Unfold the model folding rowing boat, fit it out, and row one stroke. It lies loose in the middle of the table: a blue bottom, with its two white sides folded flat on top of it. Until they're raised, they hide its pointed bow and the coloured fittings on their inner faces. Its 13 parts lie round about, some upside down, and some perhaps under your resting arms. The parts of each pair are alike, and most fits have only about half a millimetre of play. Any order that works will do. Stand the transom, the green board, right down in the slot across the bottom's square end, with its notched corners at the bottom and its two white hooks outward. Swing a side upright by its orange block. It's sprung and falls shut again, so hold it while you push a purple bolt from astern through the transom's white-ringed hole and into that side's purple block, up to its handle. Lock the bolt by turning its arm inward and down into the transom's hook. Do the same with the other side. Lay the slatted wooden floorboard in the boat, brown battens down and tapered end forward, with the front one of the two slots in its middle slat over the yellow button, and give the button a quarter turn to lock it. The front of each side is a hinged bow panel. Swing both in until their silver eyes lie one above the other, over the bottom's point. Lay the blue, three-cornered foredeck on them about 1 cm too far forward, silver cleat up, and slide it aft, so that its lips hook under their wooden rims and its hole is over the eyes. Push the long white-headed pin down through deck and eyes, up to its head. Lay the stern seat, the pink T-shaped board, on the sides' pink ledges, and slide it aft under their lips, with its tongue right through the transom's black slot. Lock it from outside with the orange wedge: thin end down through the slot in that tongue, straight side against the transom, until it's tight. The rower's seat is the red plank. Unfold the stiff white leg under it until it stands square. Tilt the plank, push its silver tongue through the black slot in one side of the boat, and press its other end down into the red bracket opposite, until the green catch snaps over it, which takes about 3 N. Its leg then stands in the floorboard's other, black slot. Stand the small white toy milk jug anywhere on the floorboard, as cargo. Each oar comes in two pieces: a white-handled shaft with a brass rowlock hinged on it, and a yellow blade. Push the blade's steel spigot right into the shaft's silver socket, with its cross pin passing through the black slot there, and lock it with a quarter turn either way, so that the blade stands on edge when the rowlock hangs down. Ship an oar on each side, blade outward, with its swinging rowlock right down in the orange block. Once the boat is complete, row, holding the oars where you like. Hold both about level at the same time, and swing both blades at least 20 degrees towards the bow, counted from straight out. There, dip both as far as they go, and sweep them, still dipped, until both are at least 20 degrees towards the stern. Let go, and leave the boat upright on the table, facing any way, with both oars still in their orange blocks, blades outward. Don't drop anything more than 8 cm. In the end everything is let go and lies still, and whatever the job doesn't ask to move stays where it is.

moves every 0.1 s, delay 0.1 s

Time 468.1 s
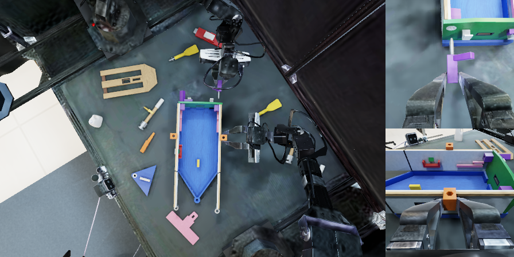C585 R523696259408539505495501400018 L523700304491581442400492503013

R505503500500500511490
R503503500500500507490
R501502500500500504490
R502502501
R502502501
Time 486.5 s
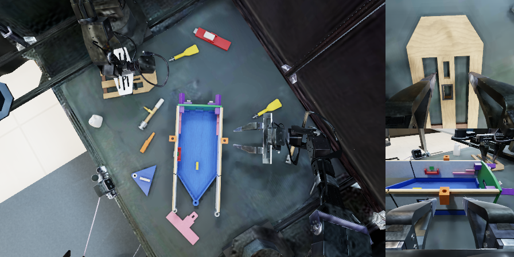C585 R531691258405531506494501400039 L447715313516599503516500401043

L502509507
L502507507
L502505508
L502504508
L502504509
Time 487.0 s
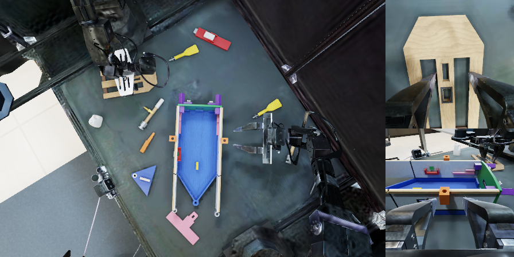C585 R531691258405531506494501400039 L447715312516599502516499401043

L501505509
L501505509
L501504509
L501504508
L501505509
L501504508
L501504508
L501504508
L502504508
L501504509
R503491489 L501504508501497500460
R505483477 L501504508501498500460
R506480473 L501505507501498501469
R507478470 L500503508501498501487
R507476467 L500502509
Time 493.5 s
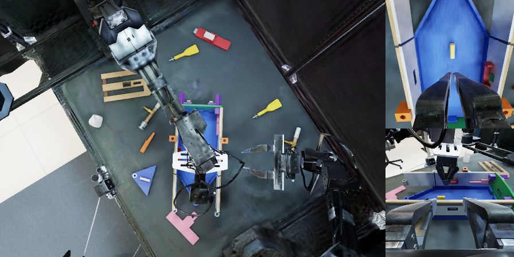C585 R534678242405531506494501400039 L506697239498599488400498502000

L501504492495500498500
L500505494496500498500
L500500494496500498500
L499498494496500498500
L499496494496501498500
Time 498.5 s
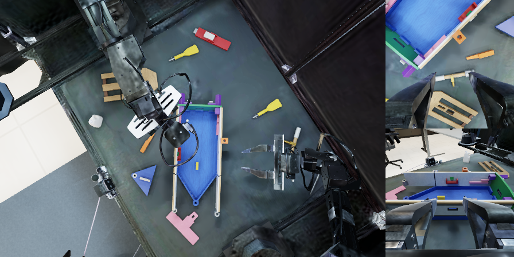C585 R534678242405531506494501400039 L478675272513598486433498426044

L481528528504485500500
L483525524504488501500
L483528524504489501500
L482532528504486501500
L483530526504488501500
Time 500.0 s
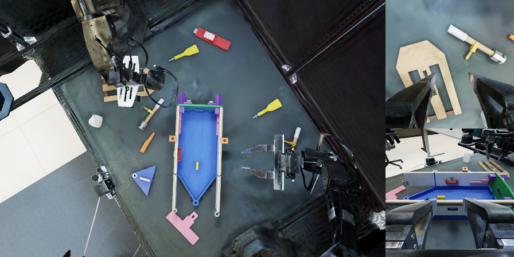C585 R534678242405531506494501400039 L454699300517598495498496400044

L487524526506491501500
L488522526506492501500
L490521523506494501500
L491519521507496500500
L494517518507498500500
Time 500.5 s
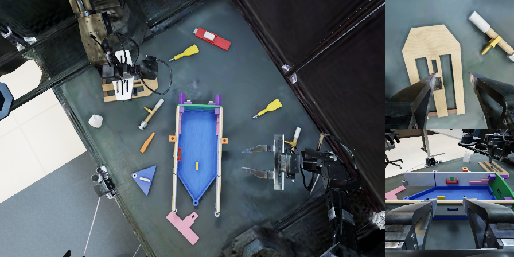C585 R534678242405531506494501400039 L450703305516599497510496401044

L495516518507498500500
L495515518506498500500
L495515519506498500500
L494515519506498500500
L495515518507498500500
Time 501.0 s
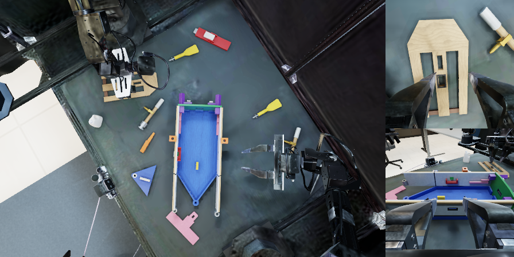C585 R534678242405531506494501400039 L448704308516599498515495401044

L497514516507499500500
L498513514507500500500
L499513514507501500500
L499513514507502500500
L499512513507502500500
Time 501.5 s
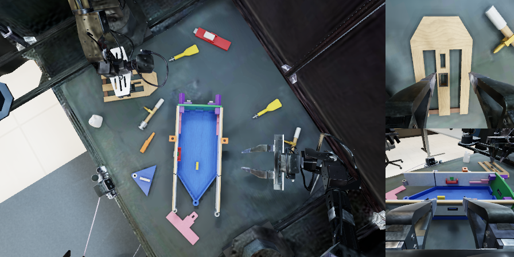C585 R534678242405531506494501400039 L447704308516599498517495402044

L499512513507502500500
L500509510505501500500
L500506507503501500500
L500504504
hold
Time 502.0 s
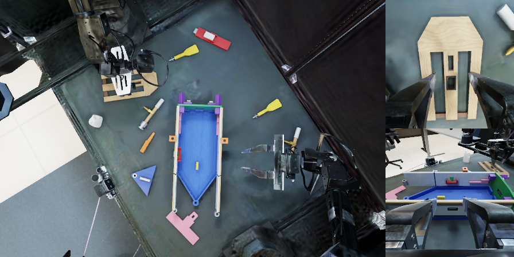C585 R534678242405531506494501400039 L447707311516599503516501401044

hold
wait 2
L501507500
L502513500
L502515500
L502513501
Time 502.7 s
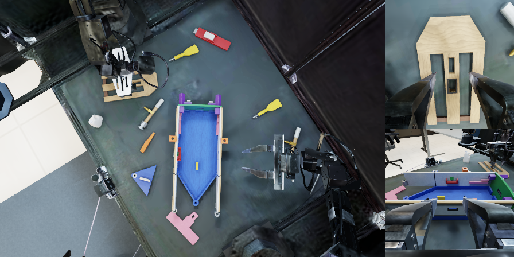C585 R534678242405531506494501400039 L447711311516599503514501401044

L502510500
L502509501
L503509501
L503507502
L503506501
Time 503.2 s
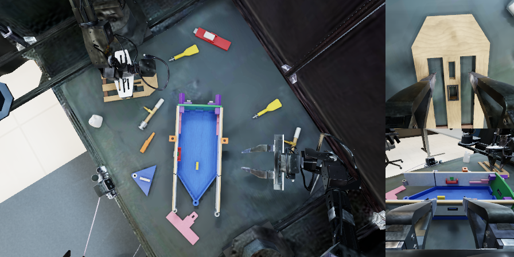C585 R534678242405531506494501400039 L447715311516599503513501401044

L503506502
L502504501
L502503501
L502501501
L502500501
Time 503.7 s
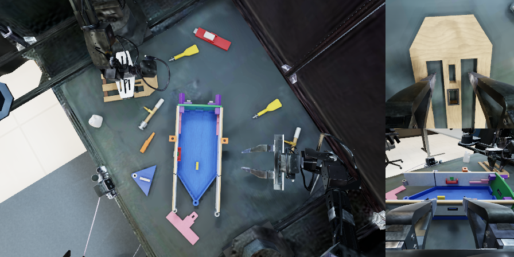C585 R534678242405531506494501400039 L448716311516599503513501401044

hold
hold
hold
hold
hold
hold
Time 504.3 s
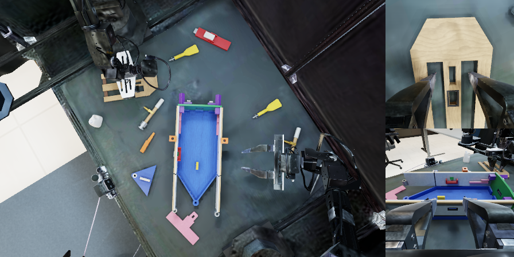C585 R534678242405531506494501400039 L448716311516599503515501401044

hold
L500500500500499500460
L500500500500499500460
L500500500500500500471
L500500500500500500478
L500500500500500500478
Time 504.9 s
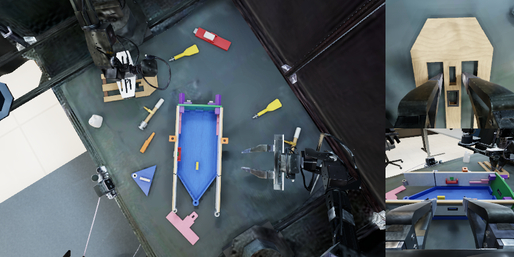C585 R534678242405531506494501400039 L448716311516599503516501401024

L499500500500500500478
L500493500
L500486500
L504473494500504500490
L508464487499507500490
L516457475498513500490
L522455467498517500490
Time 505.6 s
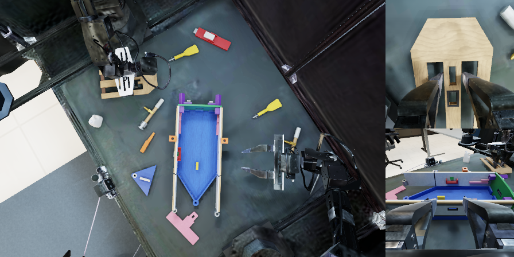C585 R534678242405531506494501400039 L450706310516599504508503400024

L526455462498520499490
L528456460498521499490
L528460460498522499490
L529463460498521500490
L529466461498521500490
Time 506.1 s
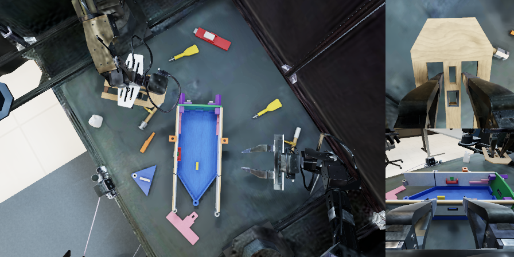C585 R534678242405531506494501400039 L462690296516599499474503404024

L529468460497521499490
L528472461497521499490
L527475461497521499490
L520481471497514499490
L520483471497514499490
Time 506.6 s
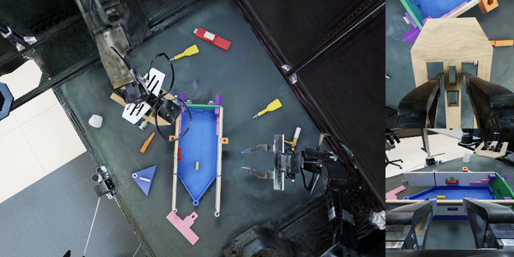C585 R534678242405531506494501400039 L473681282513599494444502417024

L524483467497517499490
L519485472497513499490
L521486471497514499490
L523487467497518499490
L528489462497521499490
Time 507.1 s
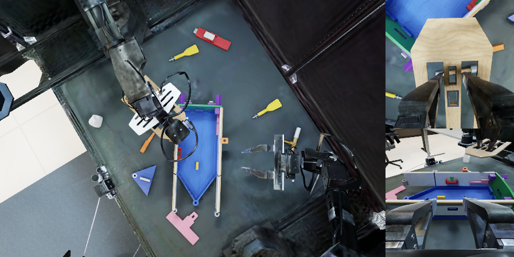C585 R534678242405531506494501400039 L481678272510599492426502432024

L529490461496521499490
L529494460496521499490
L529495460496522498490
L520493472496514498490
L519495473496513499490
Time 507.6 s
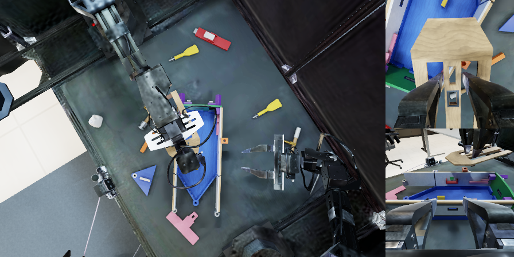C585 R534678242405531506494501400039 L492681259506599489409501458024

L522498468496517499490
L518496473496513498490
L520498473496513498490
L522500469495516498490
L519498473496513499490
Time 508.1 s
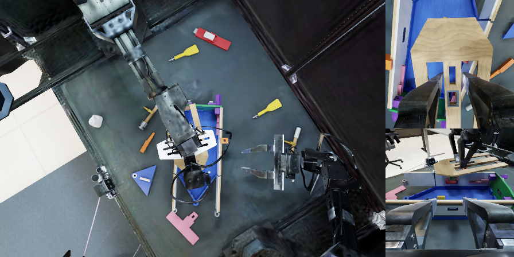C585 R534678242405531506494501400039 L500686249503599488402500480024

L520500473496513499490
L521503470495516498490
L516501475495513498490
L512501481495508498490
L509503484495506498490
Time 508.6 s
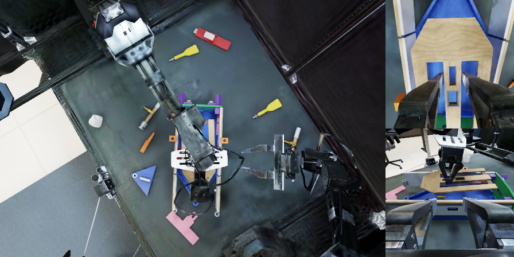C585 R534678242405531506494501400039 L506693241499599487400499498024

L505507487496504498490
L503507489495502498490
L501506491495501498490
L499507493496501498490
L499504494497501498490
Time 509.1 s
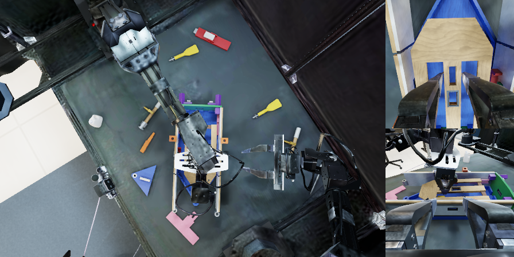C585 R534678242405531506494501400039 L507702239499599486400499501024

L498501494497501499490
L498499493497502499490
L498499493497502499490
L498498493497501498490
L497496493496501498490
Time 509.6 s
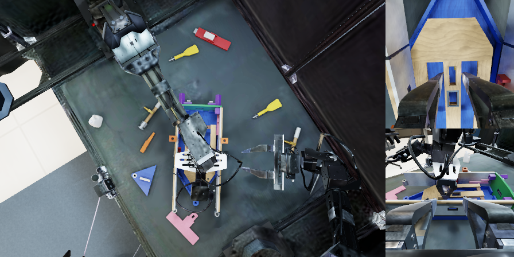C585 R534678242405531506494501400039 L507706239499599487400499501024

L498496493496501498490
L497495492496501499490
L497494492497501499490
L497493493497501499490
L497494493497501499490
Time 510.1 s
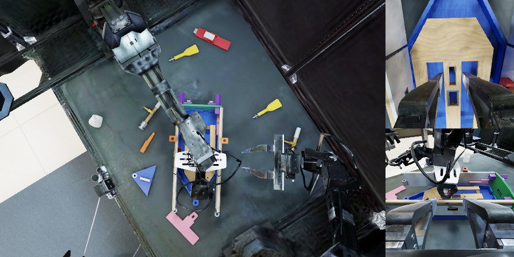C585 R534678242405531506494501400039 L507708239499599486400500501024

L497494493497501499490
L498494493
L497494494
L497494494
L497493493
L497493493
L497493493
L497493493
L497494494
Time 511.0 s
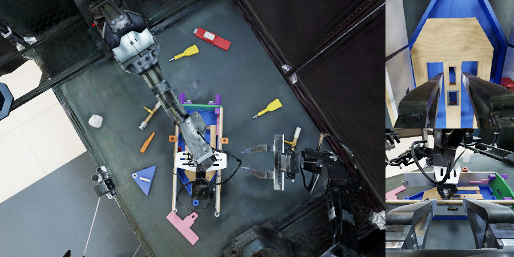C585 R534678242405531506494501400039 L507708239500599485400500501024

L497494495
L498493496
L499494497
L500494498
L500494499
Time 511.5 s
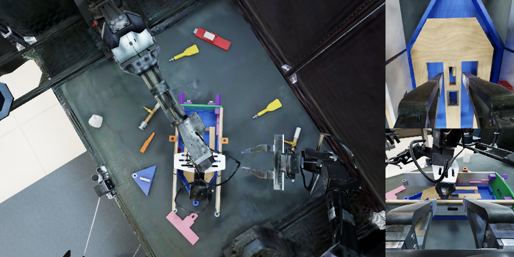C585 R534678242405531506494501400039 L506708238500599484400500502024

L500495499
L501494499
L502497500
L501498500
L502498501
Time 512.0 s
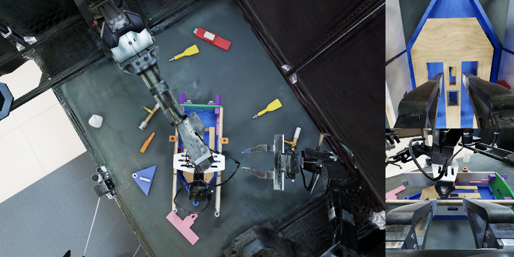C585 R534678242405531506494501400039 L506707238500599484400500502024

L502498500
hold
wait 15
L498500499501500500490
L496500496503501499490
L496502497503500500490
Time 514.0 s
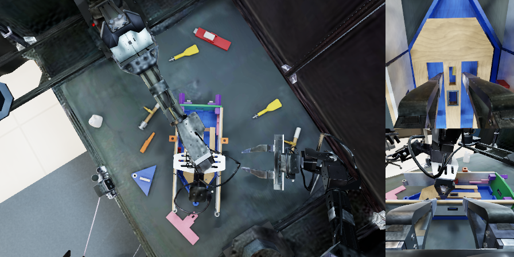C585 R534678242405531506494501400039 L507705237501599484400502502024

L494506496503500500490
L494510499
L496510500
L496510501
L497511502
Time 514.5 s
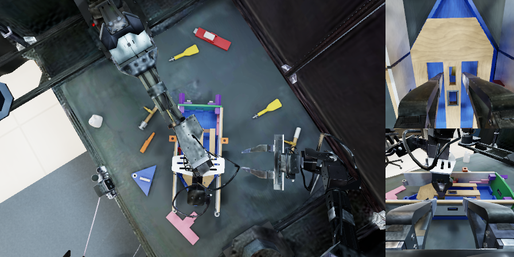C585 R534678242405531506494501400039 L506704236502599485400503502024

L497511501
L497508501
L498504500
L498502500
hold
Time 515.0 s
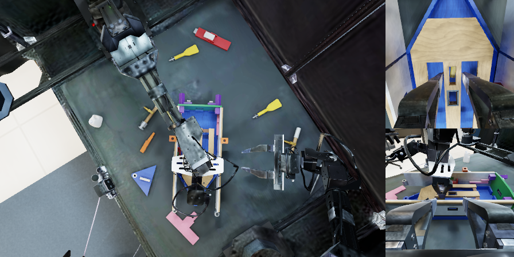C585 R534678242405531506494501400039 L505706236501599486400502502024

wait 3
L500502501
L500503501
L499503501
L499505502
L499505502
L499505502
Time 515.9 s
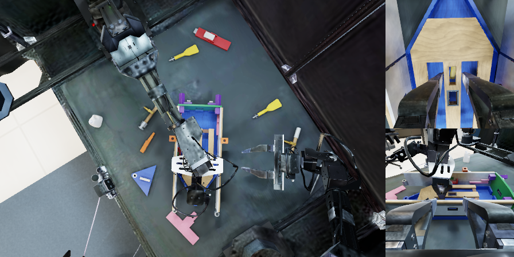C585 R534678242405531506494501400039 L505707236502599486400502502024

L499505502
L499506501
L499507502
L499507502
L499507502
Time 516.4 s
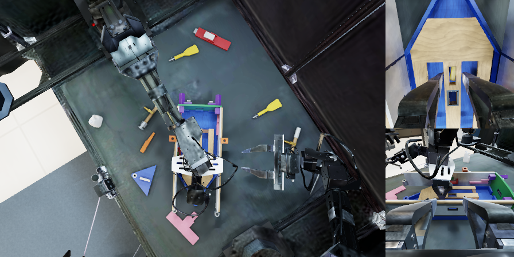C585 R534678242405531506494501400039 L505708236502599486400502502024

L499507502
L498507503
L498507503
L500504503
L501503503
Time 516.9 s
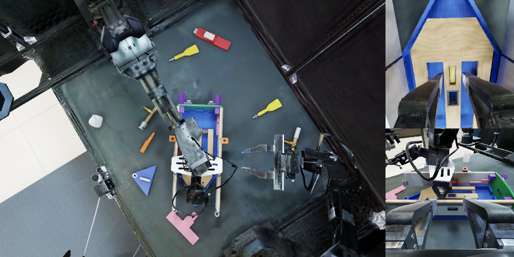C585 R534678242405531506494501400039 L505709236502599486400502502024

L501503503
L500502502
L500501502
L500501502
L500501502
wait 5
L500505501
L500508501
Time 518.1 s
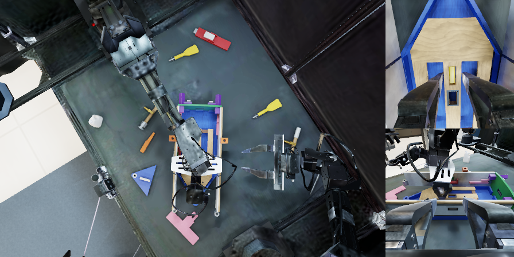C585 R534678242405531506494501400039 L505710236501599486400502502024

L501510501
L501510501
L501507500
L501507500
L501508500
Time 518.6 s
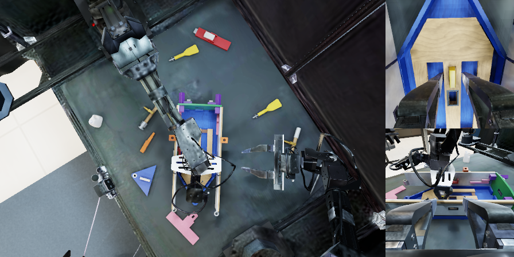C585 R534678242405531506494501400039 L505713237501599486400502502024

L501507500
L501507501
L501503500
L501501500
L501501500
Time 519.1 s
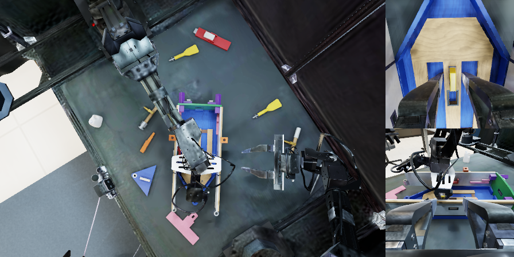C585 R534678242405531506494501400039 L505714237501599486400501502024

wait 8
L501502501
hold
L501501500501501500516
L501501500501501500516
L501501500500500500514
L502499499
L502499498
L502499499
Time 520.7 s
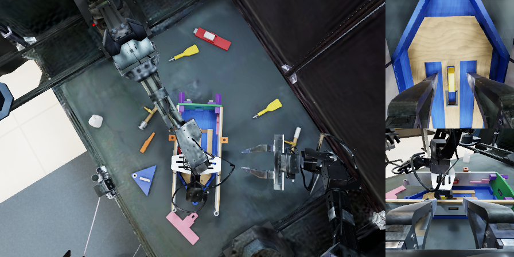C585 R534678242405531506494501400039 L504715237500599487400501503038

L502499499
L502495499505500500500
L502490499511500500500
L501489498511500499500
L500487496508500499500
L499488493503500498500
L497488492
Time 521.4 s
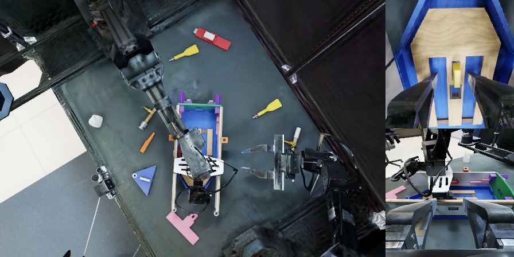C585 R534678242405531506494501400039 L506715239499600503400499502038

L497489491
L498488491497501498500
L497489491497501499500
L497489491497501499500
L498490492
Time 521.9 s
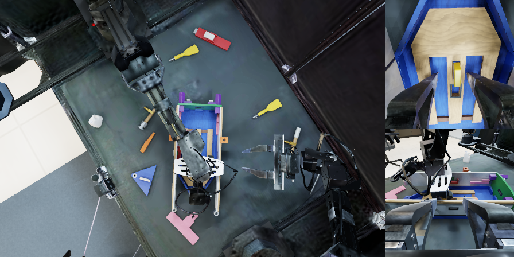C585 R534678242405531506494501400039 L506714238500600502400500502038

L498492494
L499493497
L500495499
L500496499
L501496499
L501496499
L500496500
L501497500
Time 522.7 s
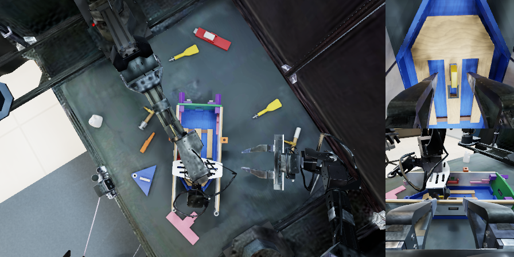C585 R534678242405531506494501400039 L505712237500600501400500503038

hold
hold
hold
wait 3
L500501500500500500462
L499501500500500500462
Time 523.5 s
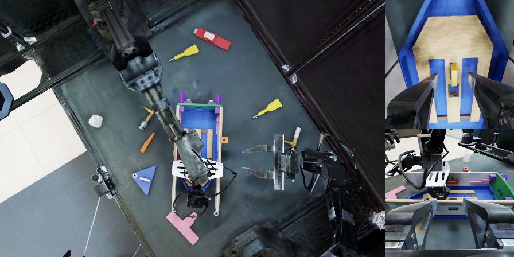C585 R534678242405531506494501400039 L505712237500600501400500503016

L500501500500500500476
L500501501501500500494
L500501501501500500494
L500501500500500500493
L500501500500523499493
L500501501501546499493
L501500501500559499493
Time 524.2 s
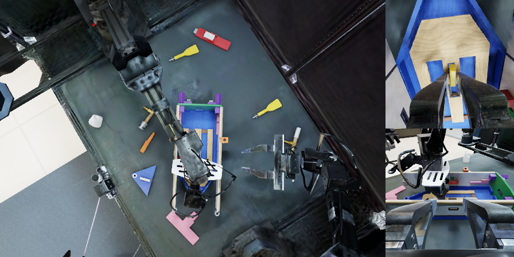C585 R534678242405531506494501400039 L505712236501600500404500529008

L500500501500562499493
L499501501500562500493
L499501500500562500493
L499500501500562500493
L499500501500561499494
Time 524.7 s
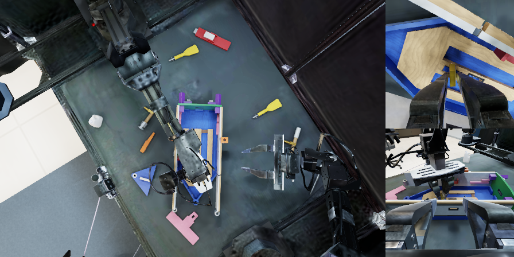C585 R534678242405531506494501400039 L505712235501600500474501597008

L499500501500538500493
L499501502500515501493
L498501502501503501493
L499501502
L499501502
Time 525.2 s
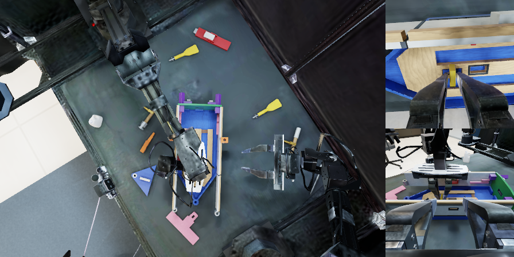C585 R534678242405531506494501400039 L504712234501600499507501600008

hold
L499501502
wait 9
R499502494499502495467 L501500500500501500517
R497504488499504491467 L501500500500500500517
R495506480499507485479 L501500500500500500514
R493508475498509482500
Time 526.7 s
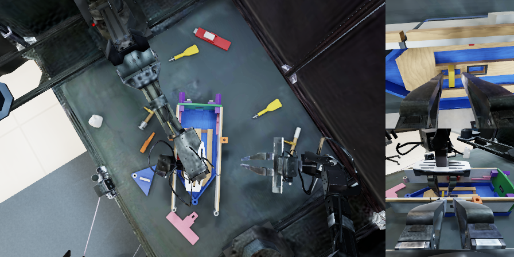C585 R534679238409540510490501401003 L503712235500600500507500600023

R491509473498510479500 L502500499
R490510472498509479500 L502500499
R489510471498509479500 L502500499
R490511471498509479500
R490511471498509479500 L502493499
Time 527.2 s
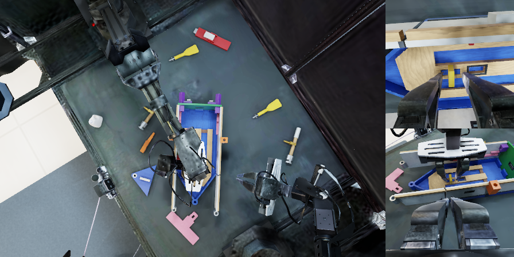C585 R530683227428567521475503403002 L504712235500600500507500600024

R490510471498509479500 L501486499
R491511472498508480500 L500475501
R491510474498507481500 L498468503
R492509477499506484500 L492464512
R493508481500504486500 L487468521
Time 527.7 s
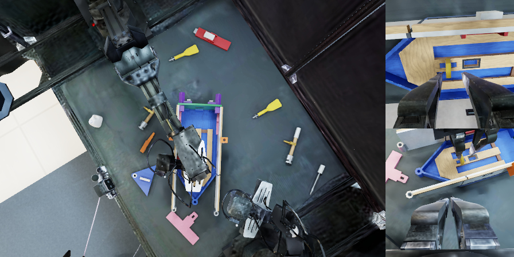C585 R526687214456586526462508408002 L502701238500600500507500600024

R496507487500503489500 L487478522
R496508489499502491500 L485483525
R497507491499502492500 L482485530
R496507491499502492500 L480483533
R497506494500501494500 L486490522
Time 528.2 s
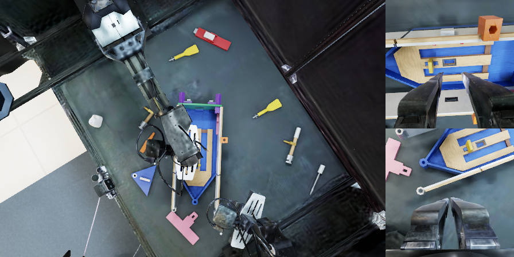C585 R525689209468591526458511410002 L497692248501600499507501600024

R496511497500500496500 L485492523
R496516498500500497500 L483491527
R494519498 L480486531
R487519499 L481488529
R480517500 L483491526
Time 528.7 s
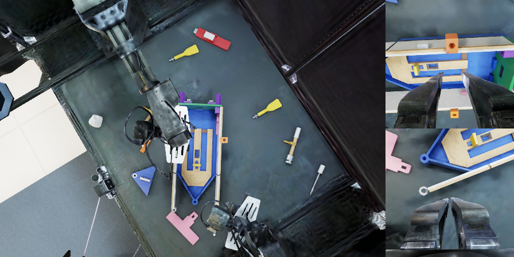C585 R524694208472592527457514411002 L491685259501600498506502600024

R473511501 L489498517
R471507502 L493503507
R478502503 L496507503
R479499507 L497507502
R481499508 L497507502
